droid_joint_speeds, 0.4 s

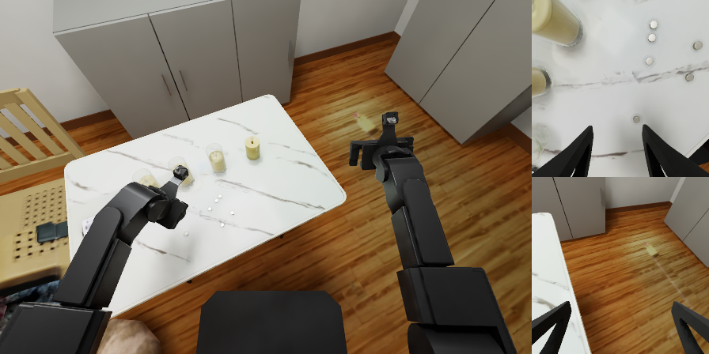R joints -6 8 0 -86 -1 1 34, 613 -264 177, 85 -7 -53, 0 -99 12, 99. L joints -3 -20 -6 93 13 -21 -72, 452 264 97, 27 -3 -96, -46 -88 -10, 46. Torso joints 0. Base. Camera 217 23 686, 50 0 -87, 0 -100 0

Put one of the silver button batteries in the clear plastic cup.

[0.00, 0.00, 0.00, 0.00, 0.00, 0.00, 0.00, 0.01, 0.00, -0.02, -0.11, -0.20, 0.05, -0.13, -0.11, 0.64, 0.000, 0.000, 0.000, 0.000]
